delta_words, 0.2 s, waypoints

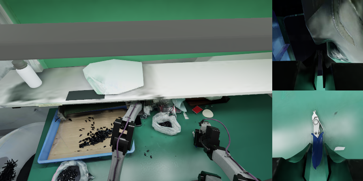R 403 844 331, 9 73 67, 99 1 -14, 23. L 14 839 523, -3 92 40, 100 1 5, 7. Camera 866, 0 73 68, 100 0 0

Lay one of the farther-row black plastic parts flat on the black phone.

R down 4 away 4 tipaway 1 close 23 L left 4 down 6 near 5 tipnear 2 close 7
